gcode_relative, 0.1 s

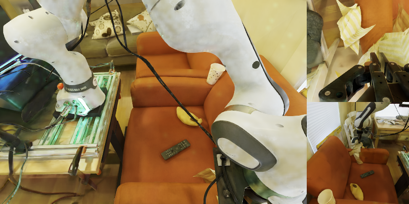R 542 -393 298, -2 1 -100, 16 99 0, 10. Camera 328 -497 827, -4 69 -72, 100 0 -6

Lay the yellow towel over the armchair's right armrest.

G91 G1 X0.4 Y-0.6 Z-5.0 A0.0 B-0.1 C0.0 S0.4
